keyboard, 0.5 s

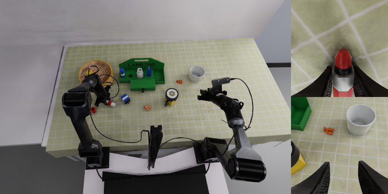R 317 801 480, -16 67 73, 98 1 21, 34. L -238 976 505, 16 98 -7, 43 0 90, 24. Camera 991, 0 88 48, 100 0 0

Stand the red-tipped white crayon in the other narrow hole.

L> d29 r58 w25 i11 e9 l2 x24
